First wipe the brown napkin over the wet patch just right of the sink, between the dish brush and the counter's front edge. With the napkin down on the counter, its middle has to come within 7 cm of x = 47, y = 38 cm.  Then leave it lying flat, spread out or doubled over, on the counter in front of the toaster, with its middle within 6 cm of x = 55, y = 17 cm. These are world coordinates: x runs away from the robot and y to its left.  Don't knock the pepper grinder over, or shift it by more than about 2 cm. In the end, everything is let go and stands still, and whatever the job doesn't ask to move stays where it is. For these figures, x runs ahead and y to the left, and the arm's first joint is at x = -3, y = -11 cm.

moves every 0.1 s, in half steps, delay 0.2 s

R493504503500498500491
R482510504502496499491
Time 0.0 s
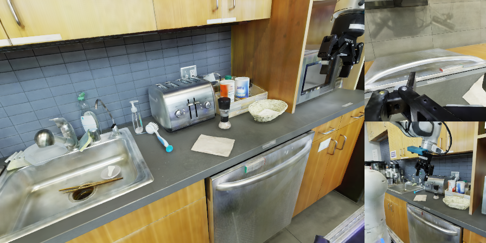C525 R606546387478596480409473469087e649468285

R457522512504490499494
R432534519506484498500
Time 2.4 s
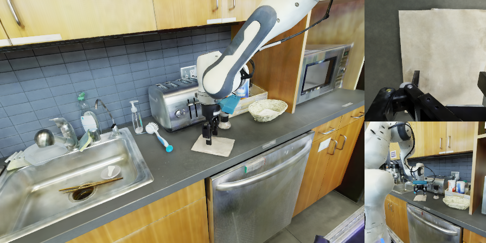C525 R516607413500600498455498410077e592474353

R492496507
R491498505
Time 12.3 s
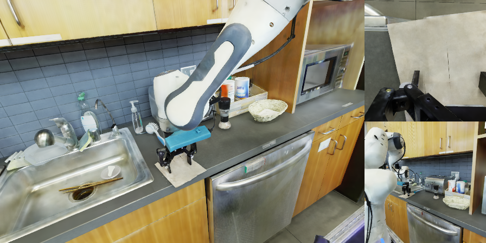C525 R483614381500600499410500456078e574483342

R609518579
R593526587
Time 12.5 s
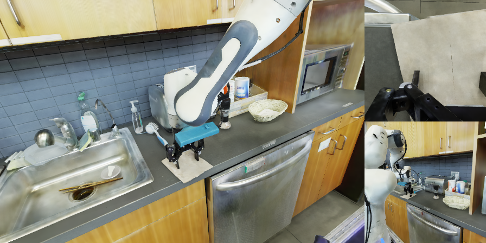C525 R490614386500600499410500456078e577480343

R570532595
R557538605
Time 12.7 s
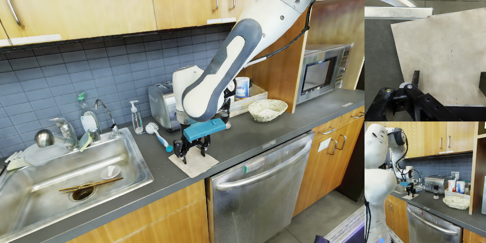C525 R496614392500600498410500456078e579479345

R541538613
R526538620
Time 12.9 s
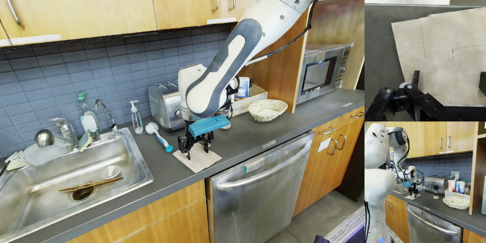C525 R500614398500600498410499456078e581479347

R515538612
R508538602
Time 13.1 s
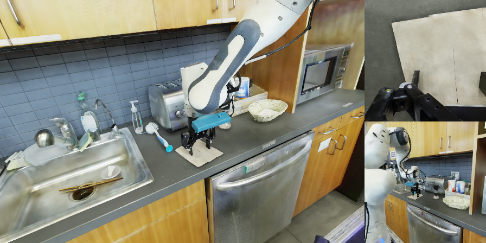C525 R502614404499600499410499456078e581480350

R507538581
R505538564
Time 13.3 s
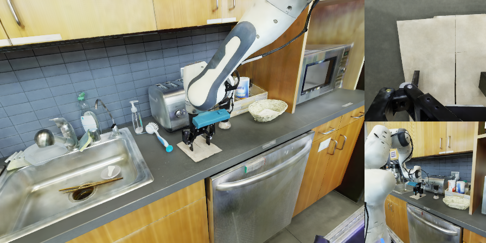C525 R503614411499600499410499456078e581481352

R507518547
R508498538
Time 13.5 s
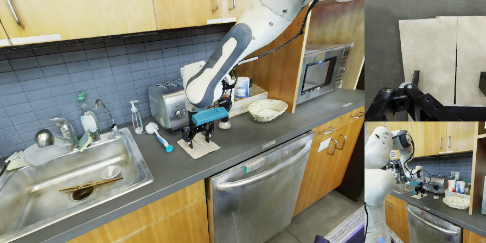C525 R502614415499600498410499456078e580483354

R511474528
R512450519
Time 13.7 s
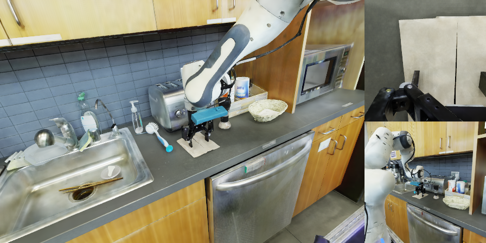C525 R502614417500600498410499456078e580484355

R513418506504500499509
R517392494504500499509
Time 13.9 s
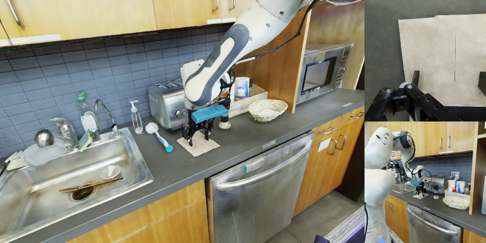C525 R502613419500600499410499456078e580484355

R522384485504500499506
R528388479
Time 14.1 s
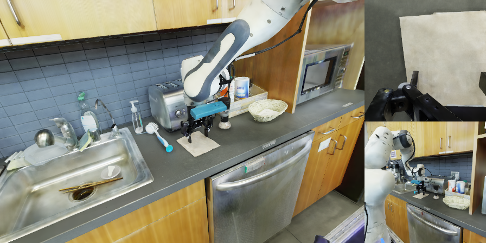C525 R502608420500600499410499456083e581482354

R530416478
R533444479
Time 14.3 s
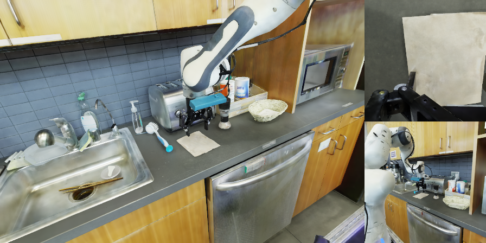C525 R501599419499600498410498456087e584479352

R533474485505502496500
R531492491505502496500
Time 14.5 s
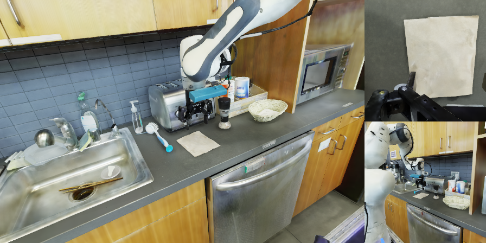C525 R501592418498600498411498455087e587476350

R528498496505502496500
R525500497505502496500
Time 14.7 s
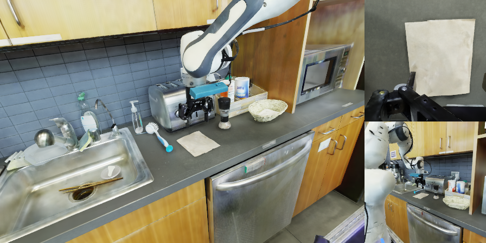C525 R502590417498600498411497455087e588475349

R523496500505502496500
R522496500505502496500
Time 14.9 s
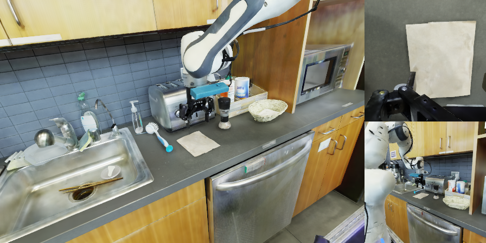C525 R503591416499600498411498455087e588474349

R519494499506504498500
R513494499
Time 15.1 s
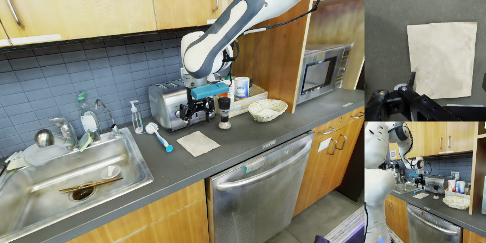C525 R503591416499600498411498455087e588474349

R506496498
hold
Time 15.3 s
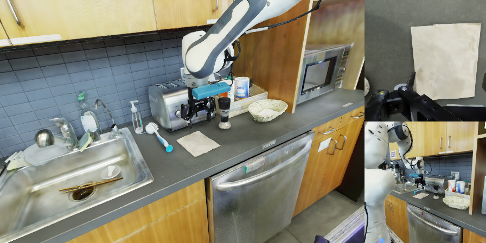C525 R505590416500600499410500456087e589474349

R497502503
R495504504
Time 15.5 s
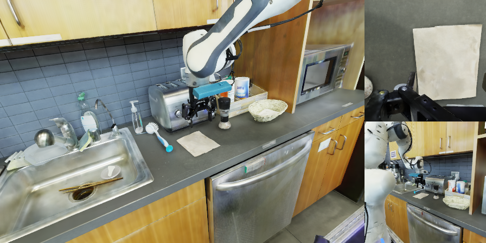C525 R506590416500600500410500456087e590473348

R495504504
R497502503
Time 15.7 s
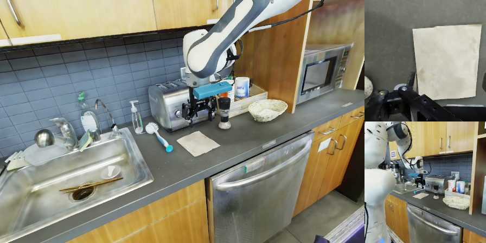C525 R506590416500600500410500457087e590473348

R497502503
R497502503
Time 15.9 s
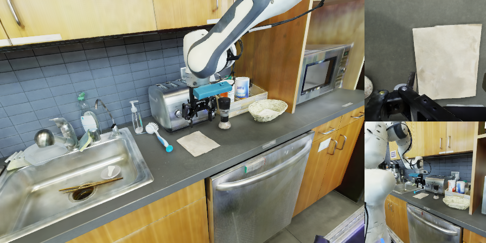C525 R506590416500600500410500457087e590473348

R497502503
R497502503
R497502503
R497502503
R497502503
R497502503
R497502503
R497502503
R496500501
R496500501
hold
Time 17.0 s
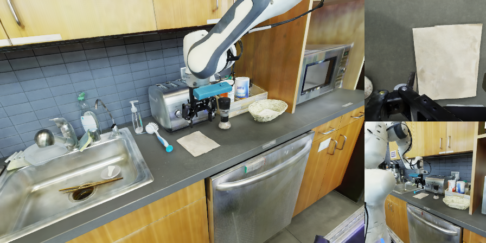C525 R506590416500600500410500457087e590473348

hold
hold
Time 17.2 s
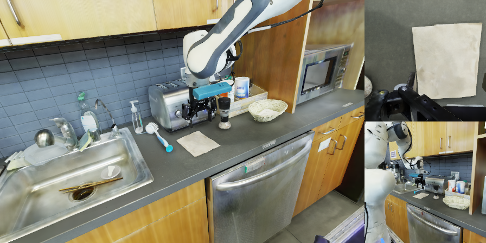C525 R505590416500600500410500457087e589473348

done
